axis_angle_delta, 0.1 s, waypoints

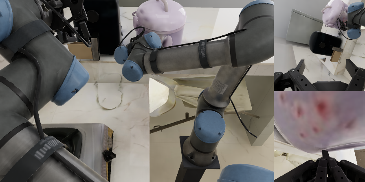R 166 -719 75, -61 -65 -45, -57 -3 82, 0. L 470 -344 490, -7 -91 -42, -30 42 -86, 88. Camera 279 197 761, 1 -69 -73, -100 -2 0

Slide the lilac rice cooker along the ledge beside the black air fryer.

right position: -0.2 0.5 -0.1; rotation: -0.95 -0.25 -0.19 0.7; gripper: 0.0
left position: -0.1 0.0 0.0; rotation: 0.04 0.06 -1.00 0.1; gripper: 8.7
